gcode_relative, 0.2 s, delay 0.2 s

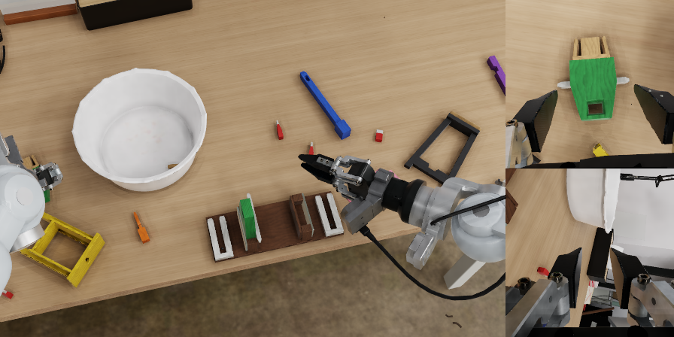R 609 -117 112, 67 70 -24, 14 20 97, 26. L 712 336 59, 53 11 -84, 22 -98 1, 70. Camera 181 80 1010, 44 -11 -89, -24 -97 0

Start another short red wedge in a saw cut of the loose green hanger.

T1 G91 G1 X-0.5 Y1.0 Z0.2 A0.1 B0.1 C0.0 S26.1
T2 G91 G1 X-0.2 Y1.6 Z-0.6 A0.2 B0.0 C0.1 S69.5
